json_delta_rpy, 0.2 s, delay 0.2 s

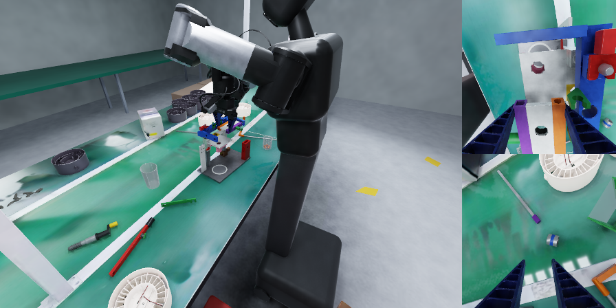R 444 -194 143, 55 7 -83, -32 -90 -28, 37. L 277 63 219, 0 10 -100, 98 -20 -2, 65. Camera -163 769 644, 41 -72 -56, -87 -50 0

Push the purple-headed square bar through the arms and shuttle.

{"right": {"position": {"x": 9.7, "y": -1.3, "z": -13.7}, "rotation": {"roll": -3.3, "pitch": -4.6, "yaw": 5.5}}, "left": {"grip": 0.22}}
